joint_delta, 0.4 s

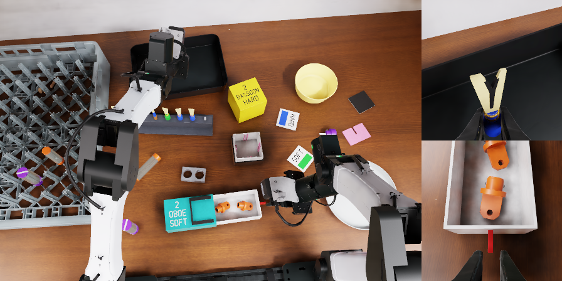R joints -2 85 33 -42 -42 -96, 184 -142 42, -3 67 -74, 100 6 1, 15. L joints -16 140 104 -2 -1 1, 621 73 60, 75 -20 -62, -27 -96 -1, 13. Camera 21 11 915, 36 -2 -93, -8 -100 -1

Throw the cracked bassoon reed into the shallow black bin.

R500500500500500500501 L502500488499508503487
